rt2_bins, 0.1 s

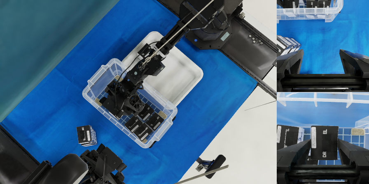R 35 58 88, -2 49 -87, 100 4 0, 47. L -86 213 269, 0 -49 -87, -100 -1 0, 69. Camera -134 134 1230, 13 -15 -98, -75 -66 0

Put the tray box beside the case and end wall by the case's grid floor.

0 128 128 125 128 128 128 102 128 128 128 128 128 128 0
